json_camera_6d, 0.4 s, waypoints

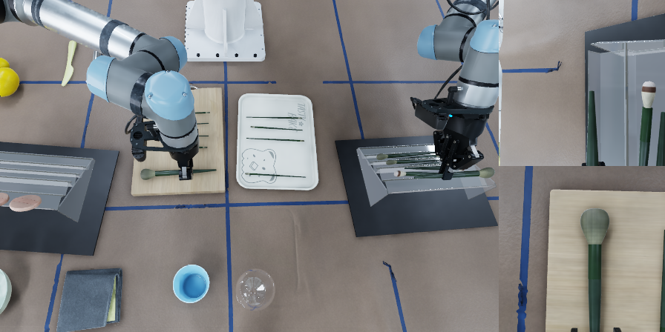R -155 3 813, -7 41 91, -9 -91 40, 36. L 456 17 745, 0 86 52, -12 -51 85, 11. Camera 808, 6 -41 -91
{"right": {"position": [-0.155, 0.003, 0.813], "rotation": [-0.993, 0.058, -0.100, -0.094, -0.912, 0.400], "gripper": 0.036}, "left": {"position": [0.456, 0.017, 0.745], "rotation": [-0.993, 0.063, -0.099, -0.118, -0.512, 0.851], "gripper": 0.011}}

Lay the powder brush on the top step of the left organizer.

{"right": {"position": [-0.155, 0.009, 0.830], "rotation": [-0.994, 0.055, -0.095, -0.089, -0.913, 0.398], "gripper": 0.028}, "left": {"position": [0.457, 0.029, 0.761], "rotation": [-0.994, 0.062, -0.095, -0.113, -0.511, 0.852], "gripper": 0.000}}
